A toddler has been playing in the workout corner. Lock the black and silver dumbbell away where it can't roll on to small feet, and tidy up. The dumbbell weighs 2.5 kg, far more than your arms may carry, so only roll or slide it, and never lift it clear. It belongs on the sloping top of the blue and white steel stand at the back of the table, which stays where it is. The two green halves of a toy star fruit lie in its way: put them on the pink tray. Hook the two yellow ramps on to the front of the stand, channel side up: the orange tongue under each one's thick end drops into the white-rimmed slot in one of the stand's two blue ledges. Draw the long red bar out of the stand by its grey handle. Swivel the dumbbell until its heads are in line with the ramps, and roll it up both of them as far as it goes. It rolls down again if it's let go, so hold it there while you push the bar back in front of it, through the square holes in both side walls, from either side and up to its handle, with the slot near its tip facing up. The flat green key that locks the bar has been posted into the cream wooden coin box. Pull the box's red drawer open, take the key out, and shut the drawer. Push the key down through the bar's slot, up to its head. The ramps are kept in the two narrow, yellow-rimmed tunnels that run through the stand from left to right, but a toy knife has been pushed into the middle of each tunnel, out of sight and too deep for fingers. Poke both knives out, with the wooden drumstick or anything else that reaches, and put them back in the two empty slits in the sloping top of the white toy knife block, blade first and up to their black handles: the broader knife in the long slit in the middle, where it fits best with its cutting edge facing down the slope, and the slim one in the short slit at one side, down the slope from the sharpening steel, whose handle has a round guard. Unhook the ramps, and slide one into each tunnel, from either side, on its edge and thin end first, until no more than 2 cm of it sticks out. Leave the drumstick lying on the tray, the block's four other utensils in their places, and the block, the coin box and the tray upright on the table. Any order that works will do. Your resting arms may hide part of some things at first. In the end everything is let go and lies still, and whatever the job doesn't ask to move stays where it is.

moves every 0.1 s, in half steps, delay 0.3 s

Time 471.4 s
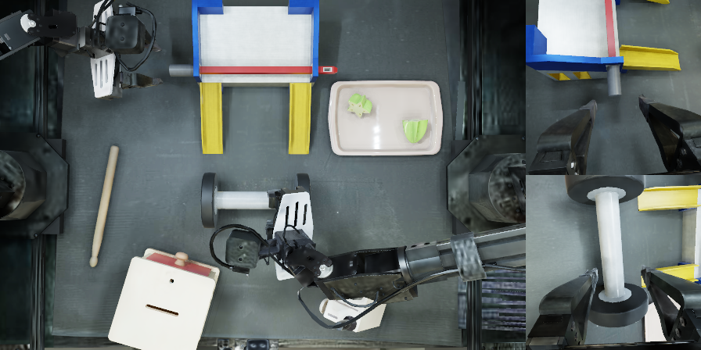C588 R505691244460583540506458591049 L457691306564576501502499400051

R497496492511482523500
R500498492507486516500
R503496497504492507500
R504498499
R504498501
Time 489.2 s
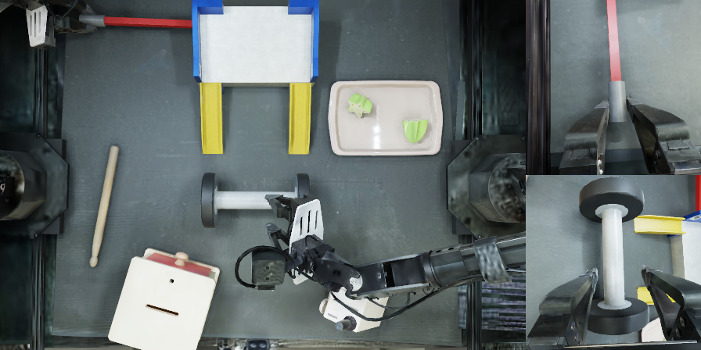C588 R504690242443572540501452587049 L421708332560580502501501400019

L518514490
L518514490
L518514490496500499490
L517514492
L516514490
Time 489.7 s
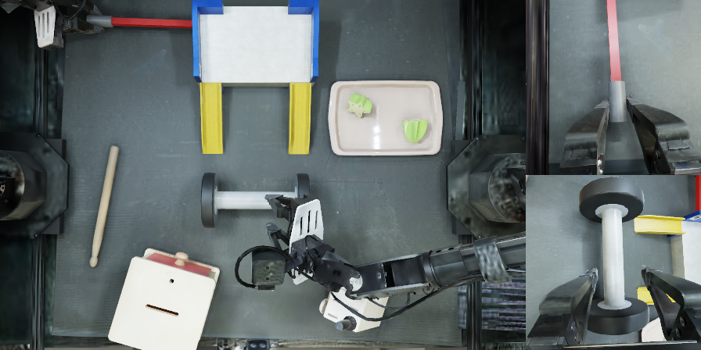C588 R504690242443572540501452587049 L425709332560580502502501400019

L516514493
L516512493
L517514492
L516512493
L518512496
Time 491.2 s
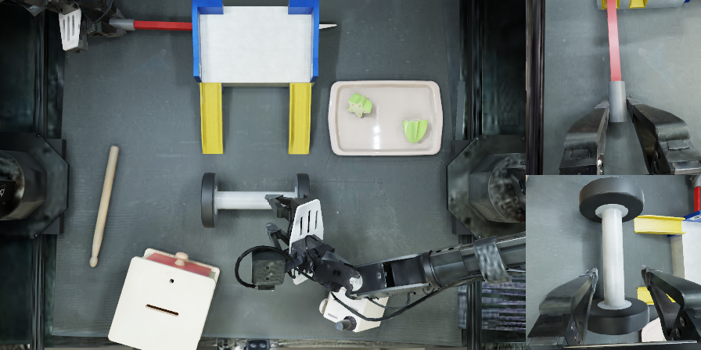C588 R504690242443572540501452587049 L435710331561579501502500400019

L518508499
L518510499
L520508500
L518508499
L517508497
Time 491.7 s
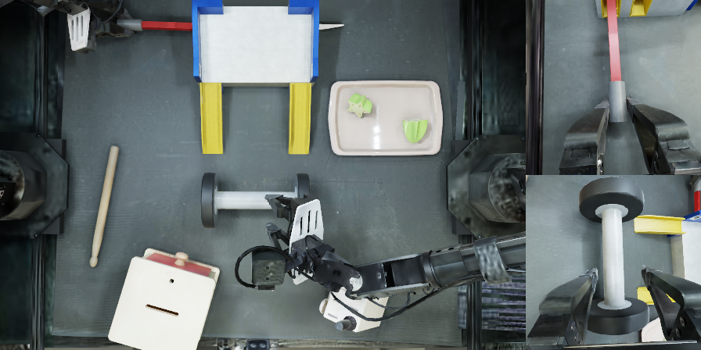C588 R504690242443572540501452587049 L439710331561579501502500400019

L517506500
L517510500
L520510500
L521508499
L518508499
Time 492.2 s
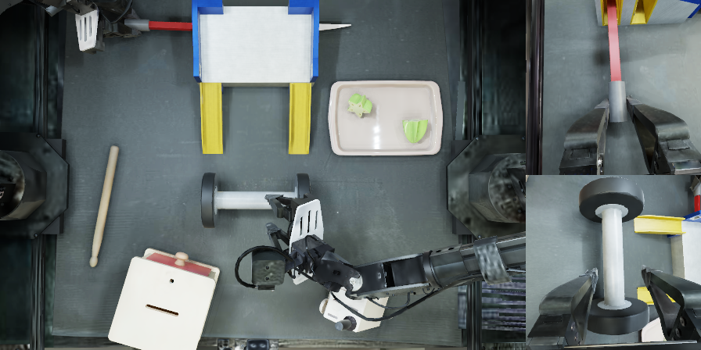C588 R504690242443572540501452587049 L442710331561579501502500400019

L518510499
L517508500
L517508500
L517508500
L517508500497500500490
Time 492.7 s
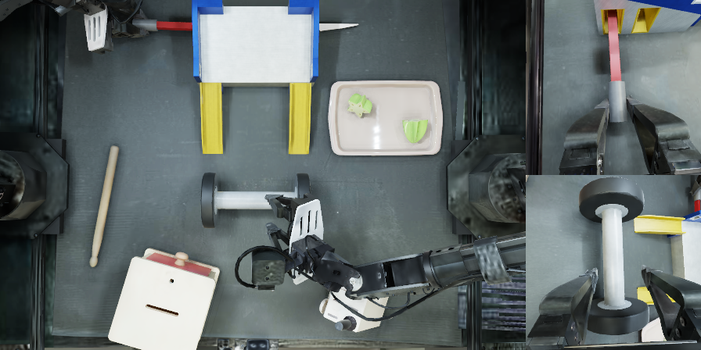C588 R504690242443572540501452587049 L446710331561579501502500400019

L518508499
L520508500
L518508499
L518508499
L520508500
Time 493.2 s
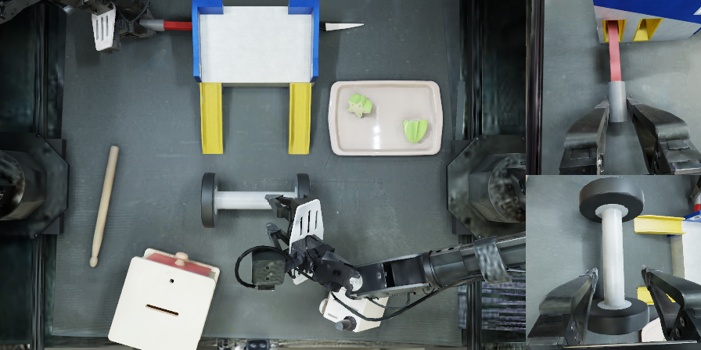C588 R504690242443572540501452587049 L450710331561579500502499400019

L520508500
L517508500
L517506500
L518508499
L520506500
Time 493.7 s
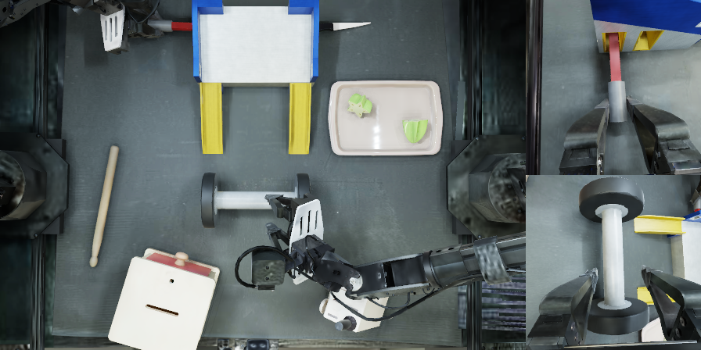C588 R504690242443572540501452587049 L453711331561579500501499400019

L518508499
L518508501
L520506500
L520508500
L521506499
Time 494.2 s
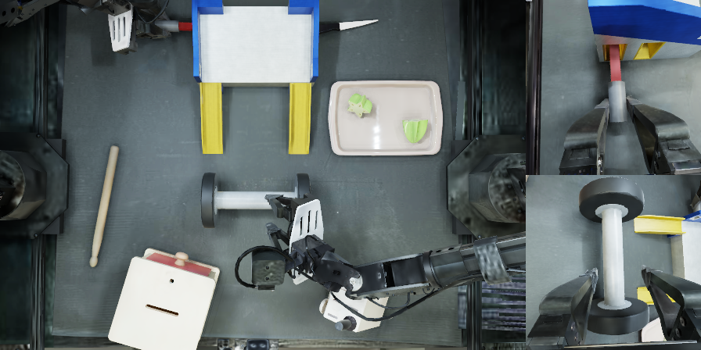C588 R504690242443572540501452587049 L457711331561579500501499400019

L517506500
L511506503
L506506500
L503508500
L501506501
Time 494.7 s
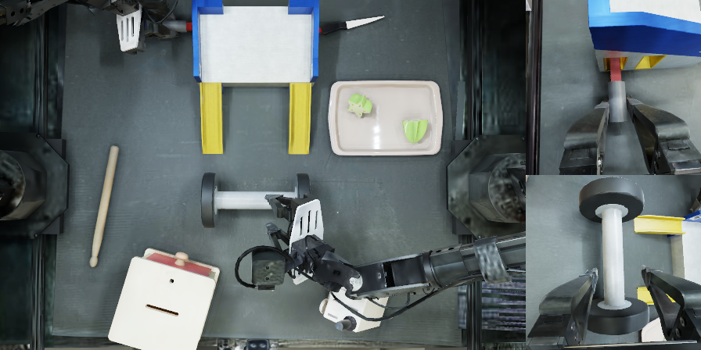C588 R504690242443572540501452587049 L460711331561579500501499400019

L501508501
L503508500
L501506499
hold
hold
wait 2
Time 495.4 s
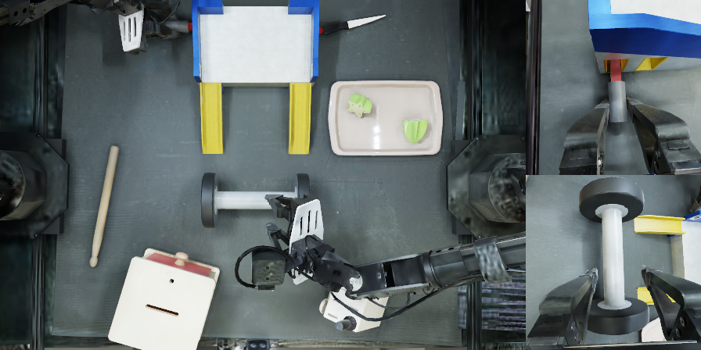C588 R504690242443572540501452587049 L461711331561579500501499400019

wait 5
L470496501
L439494501500500497490
L414492504
L434490501
L435488500
L426490497
L411488501
L434490501
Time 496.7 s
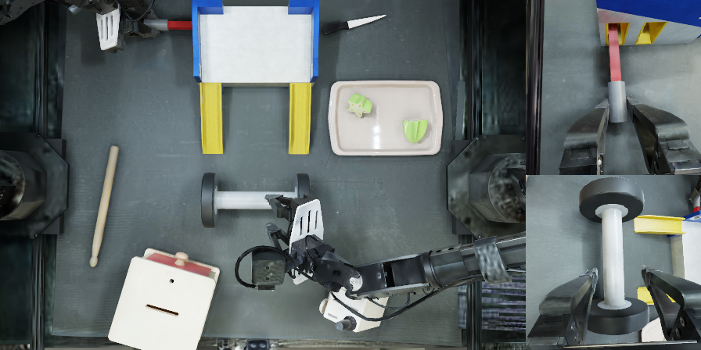C588 R504690242443572540501452587049 L449711331562579499501498400019

L435492500
L428492496
L411492496501498501490
L432494497
L436494496
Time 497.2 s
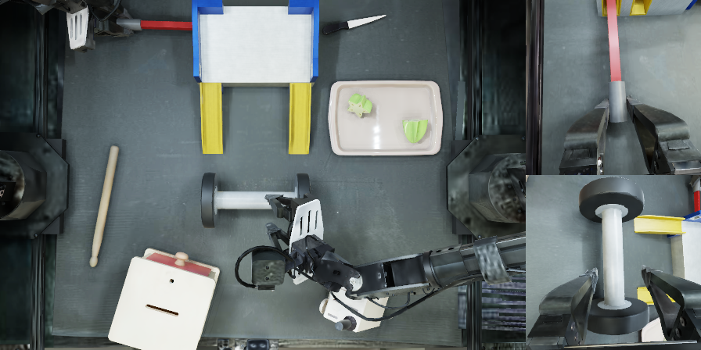C588 R504690242443572540501452587049 L435710331562579499501498400019

L429494494
L411492499
L432494497
L435494494
L431490496499500501490
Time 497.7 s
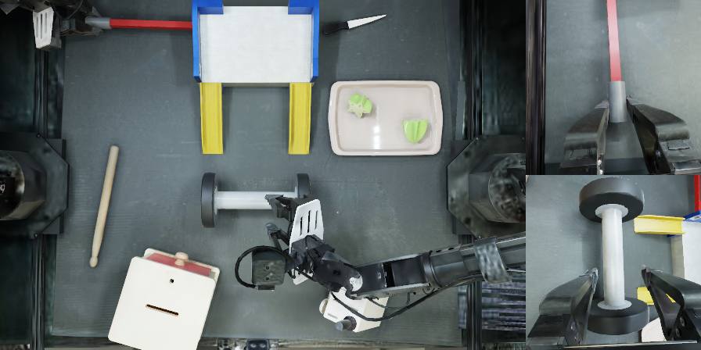C588 R504690242443572540501452587049 L419709332561579500502499400019

L414488496
L435490500
L441490491501500501490
L443488483
L441488480
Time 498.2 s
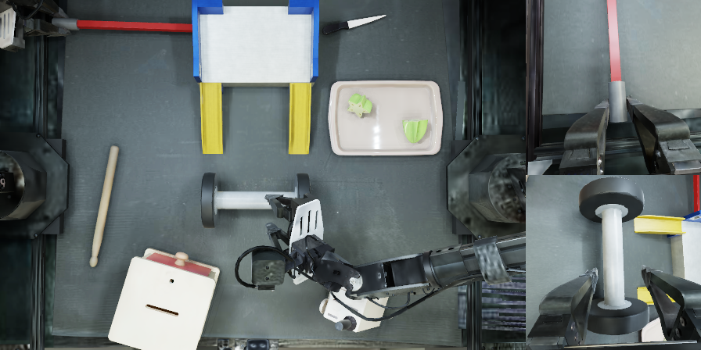C588 R504690242443572540501452587049 L405708331561580499502497400019

L452492480501500501490
L477496472
L499498467
L506498466
L507500470
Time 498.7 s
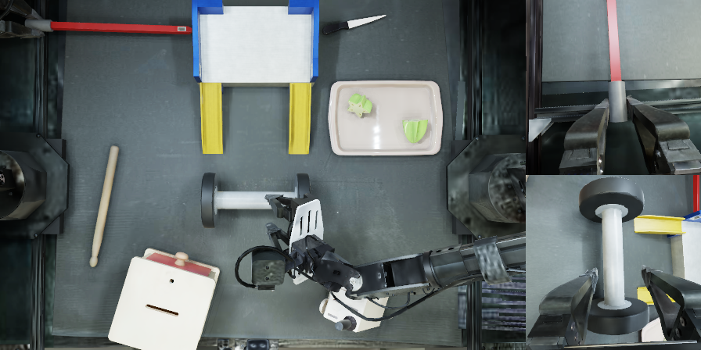C588 R504690242443572540501452587049 L395707328559581500502499400019

L507498476
L507500476
L507500476
L507500476
L507500482
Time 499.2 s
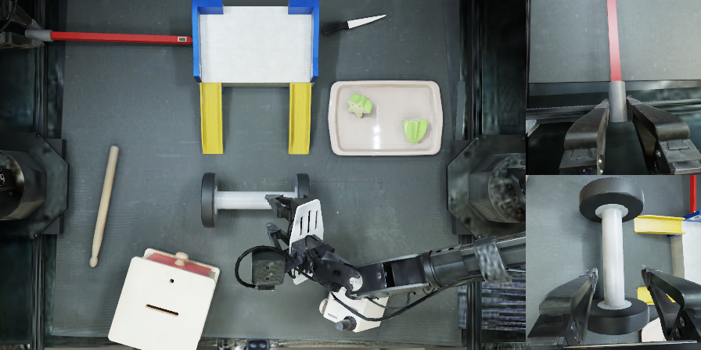C588 R504690242443572540501452587049 L396707324559581500502499400019

L504500487
L503500492
L503500492
L504502490
L503500492
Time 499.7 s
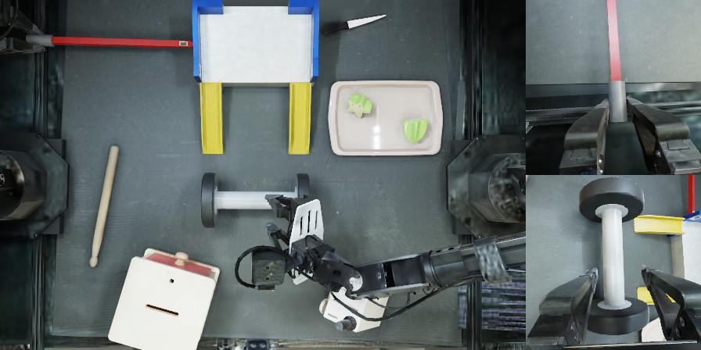C588 R504690242443572540501452587049 L397706322559581501502499400019

L503502494
L501500496
hold
hold
hold
hold
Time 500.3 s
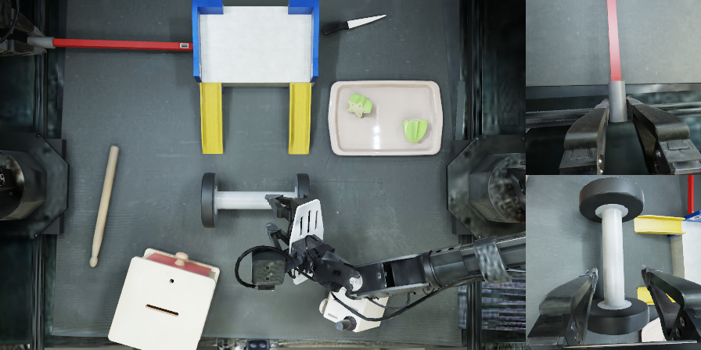C588 R504690242443572540501452587049 L397707321559580500502499400019

L506500500
L510502501
L513502501
L516502501
L517504500
L516502501
L516504501
L517506500
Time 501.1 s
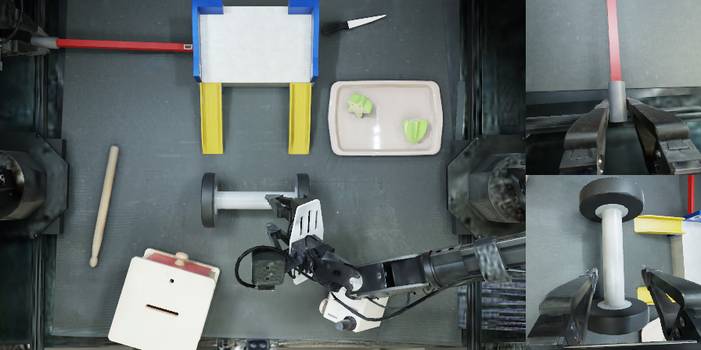C588 R504690242443572540501452587049 L400707321560580500501499400019

L514504500
L516506499
L517506500
L517506500
L517506500
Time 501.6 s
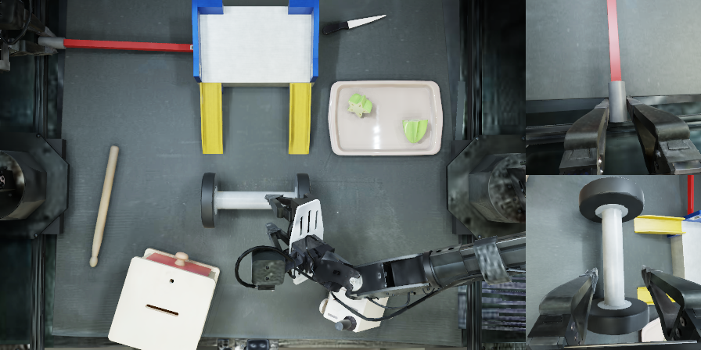C588 R504690242443572540501452587049 L403707321560580500501500400019

L516506499
L513508499
L514506500
L516508499
L516508499
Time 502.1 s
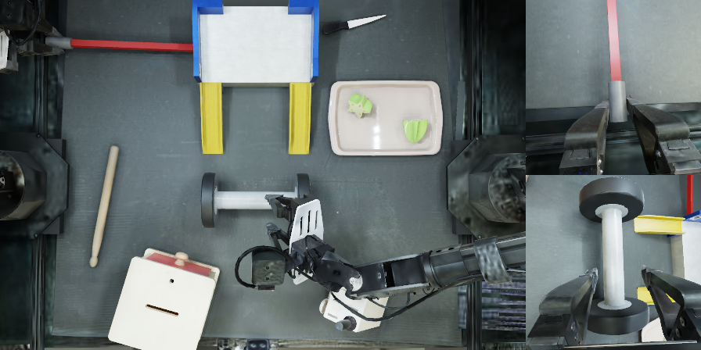C588 R504690242443572540501452587049 L406708321560580501501500400019

L516508499
L517508497
L516508496
L517506497
L516508499
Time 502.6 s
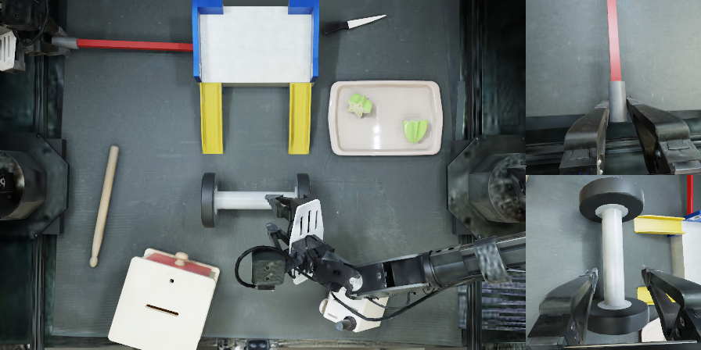C588 R504690242443572540501452587049 L409708321560580501501500400019

L516508499
L516508499
L517506497
L514506497
L516508496
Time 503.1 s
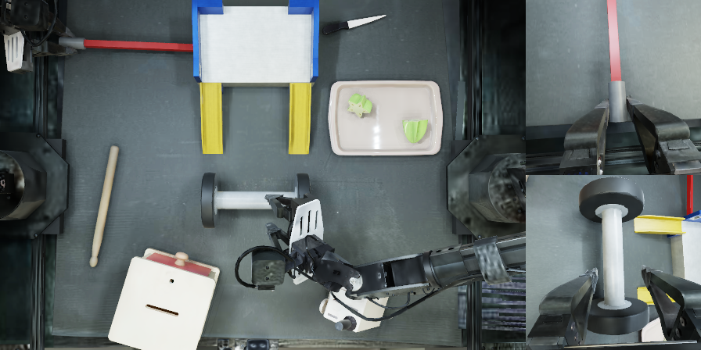C588 R504690242443572540501452587049 L412708321560580501501501400019

L517506497
L516506499
L516508499496498499490
L516508499
L516506499
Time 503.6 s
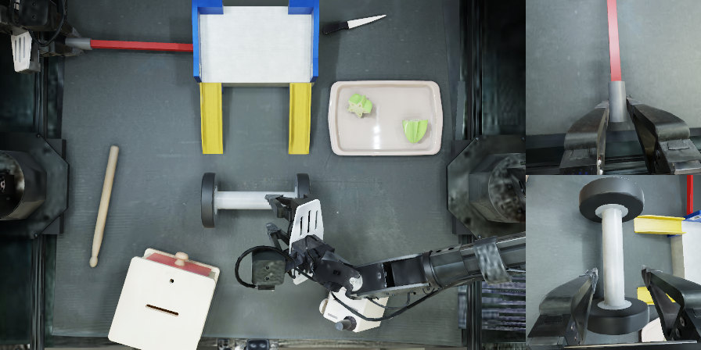C588 R504690242443572540501452587049 L415708321560580501501500400019

L517506497
L517508497
L516508496
L516508499
L517508497
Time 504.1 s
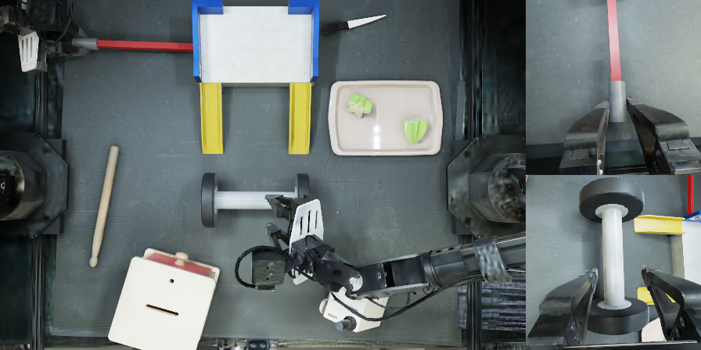C588 R504690242443572540501452587049 L418709321560580501502500400019

L516508499
L514506500
L516506499
L516508499
L517508500
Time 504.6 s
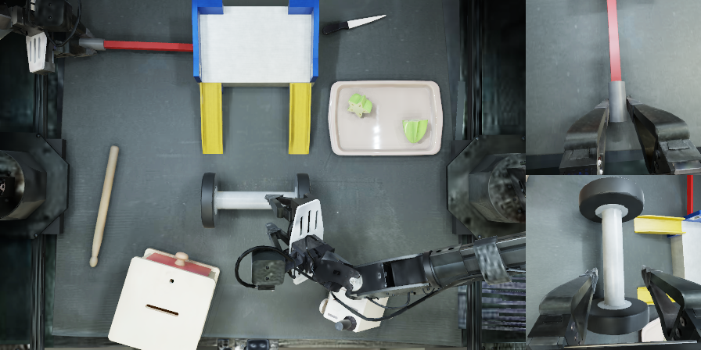C588 R504690242443572540501452587049 L421709321560580501502500400019

L517508500
L514506500
L516506501
L518506501499498499490
L516506501
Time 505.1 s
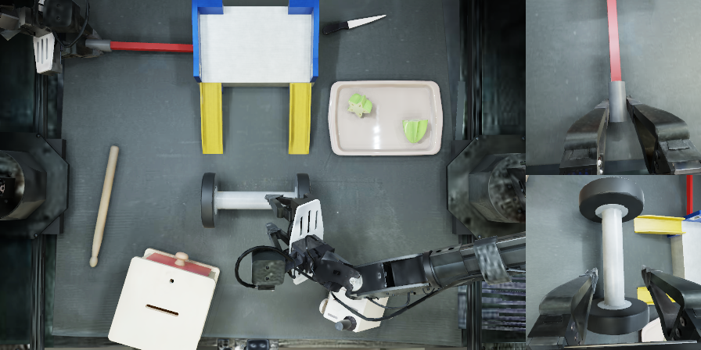C588 R504690242443572540501452587049 L424709320560580500501499400019

L516506501
L517506500
L517506500
L517506500
L517506503
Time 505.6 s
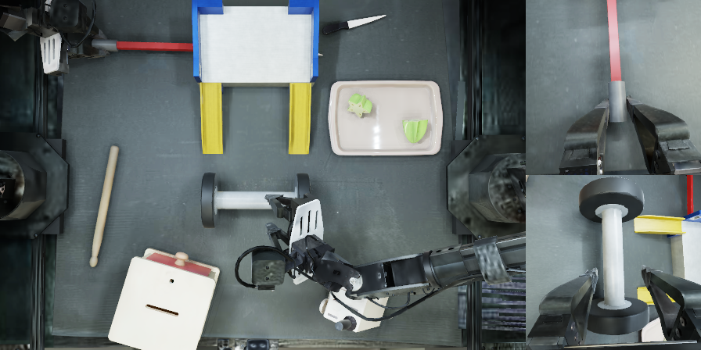C588 R504690242443572540501452587049 L427709320561579501502499400019

L516506504
L511504506
L507502507
L504502507
L504500507
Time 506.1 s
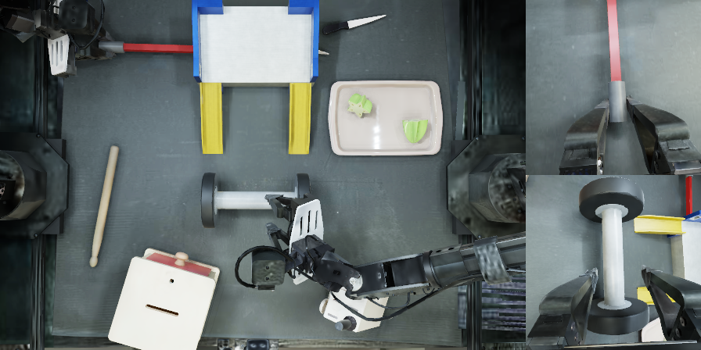C588 R504690242443572540501452587049 L430710320561579500502499400019

L504500504
L501500504
hold
hold
hold
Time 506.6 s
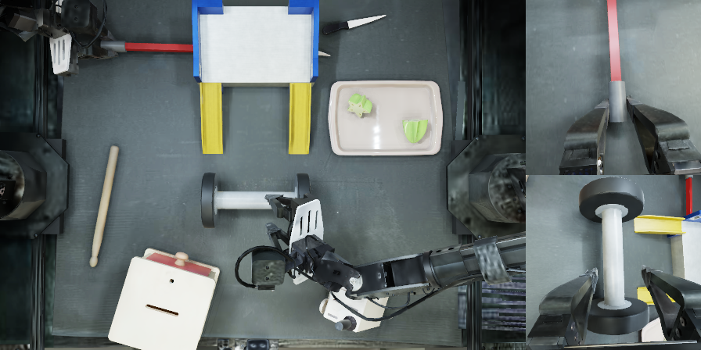C588 R504690242443572540501452587049 L430710320561579500502499400019

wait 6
L518500499
L537500500
L552502499
L557502500
L557502500
L554502500
L555502501
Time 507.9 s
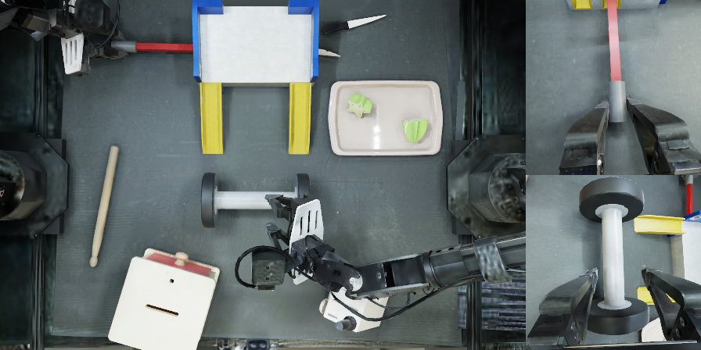C588 R504690242443572540501452587049 L438711320560580500502498400019

L555500501
L555500501
L557500500501502499490
L537502500
L534498503
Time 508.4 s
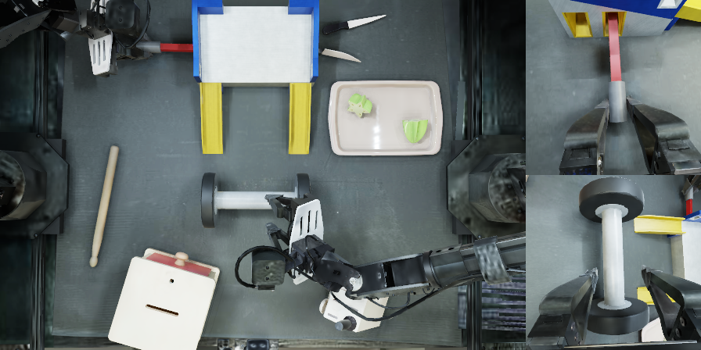C588 R504690242443572540501452587049 L450711320560580500502498400019

L533498501
L535498499
L523498500
L520498503
L518500501
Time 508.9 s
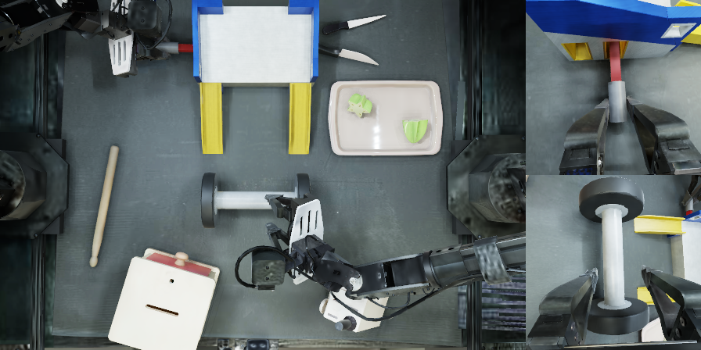C588 R504690242443572540501452587049 L457712320561580500502498400019

L521498501
L520498500
L518498501
L520498503
L513498501
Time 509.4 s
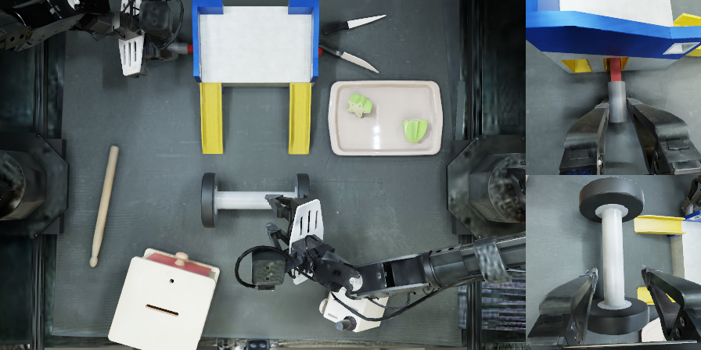C588 R504690242443572540501452587049 L461712320561579500502498400019

L507496501
L503496503
L501496504
L503494503
L503496503
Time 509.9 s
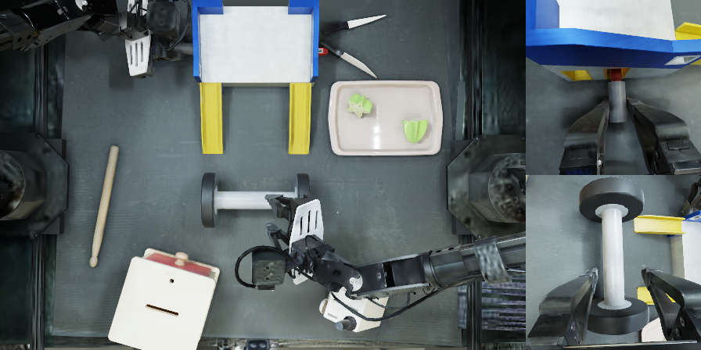C588 R504690242443572540501452587049 L464712320561579500502499400019

hold
L503496503
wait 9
L470498501
L439496501
L417496501
L407496500499498499490
L407494497
L405496496
L407496494
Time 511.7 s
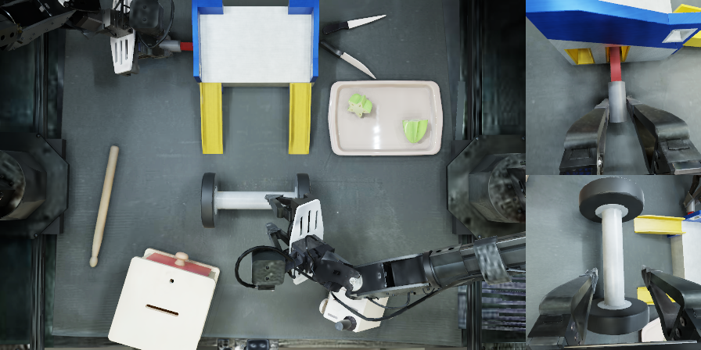C588 R504690242443572540501452587049 L453711321561579500501500400019

L407498494
L407500494
L407502491
L407500491
L408500493
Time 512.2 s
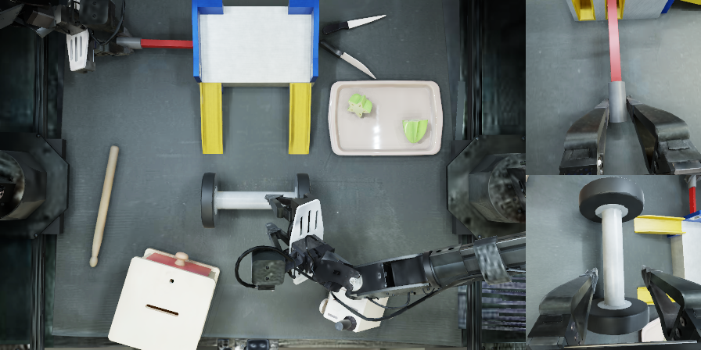C588 R504690242443572540501452587049 L435709322562579501501500400019

L408500490497498503490
L408502490
L411500490
L441502489
L442500490
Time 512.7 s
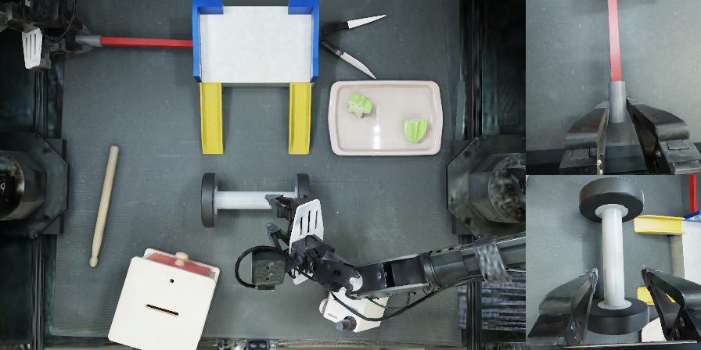C588 R504690242443572540501452587049 L416708322560580501502500400019

L434498493499502501490
L415496497
L434488473499500499490
L459482453497498494490
L477480443497500494490
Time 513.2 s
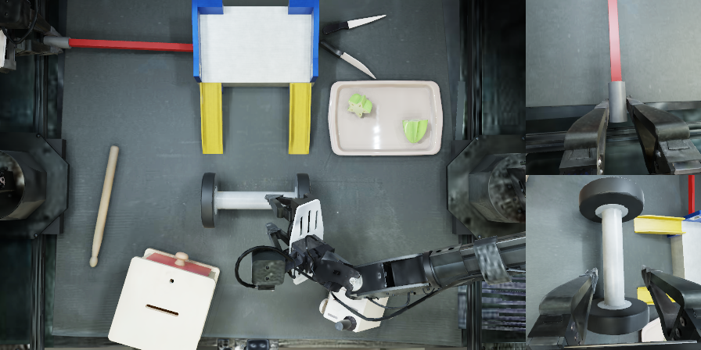C588 R504690242443572540501452587049 L401707321559580501501500400019

L487486445496500493490
L494496460496500493490
L503498466496500496490
L511498466496500496490
L513498465496500496490
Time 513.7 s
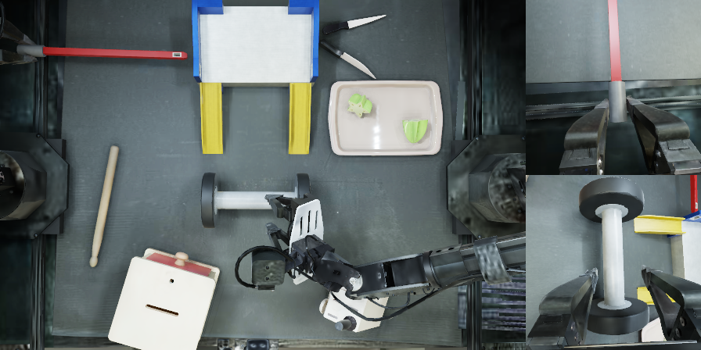C588 R504690242443572540501452587049 L394702315561579502502501400019

L511500469494498494490
L513500470494500494490
L511500472496498493490
L511500472496498493490
L510500473494498494490
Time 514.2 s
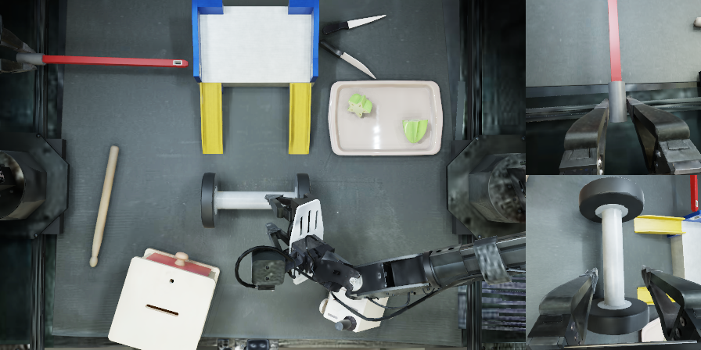C588 R504690242443572540501452587049 L396701311562579501501501400019

L507504479494500494490
L506506483496500496490
L506506486496498496490
L504506487494498497490
L504506487494498497490
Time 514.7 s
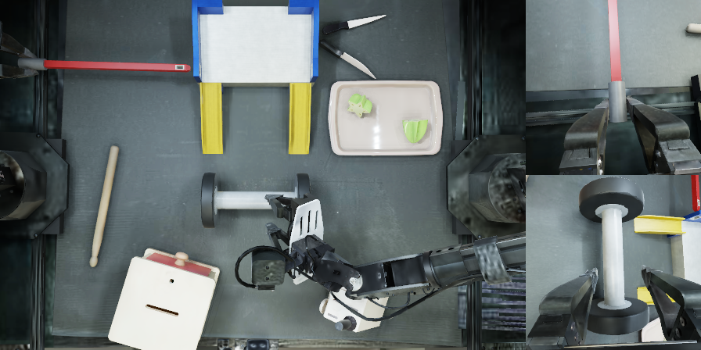C588 R504690242443572540501452587049 L397700308563578501501501400019

L503508489494498497490
L503506489
L501506493
hold
hold
